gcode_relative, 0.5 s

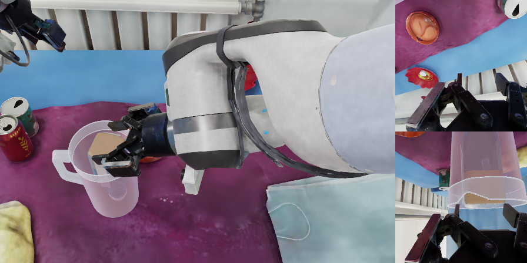R 434 128 213, 23 83 -51, -96 27 0, 74. L 639 253 272, 34 -24 -91, 43 90 -8, 61. Camera 4 -3 849, 58 -5 -81, -3 -100 4

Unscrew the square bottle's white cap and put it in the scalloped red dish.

T1 G91 G1 X-3.1 Y-9.1 Z16.0 A0.0 B-0.1 C-0.1 S74.4
T2 G91 G1 X-0.3 Y-0.3 Z-0.2 A0.0 B0.0 C0.0 S61.6
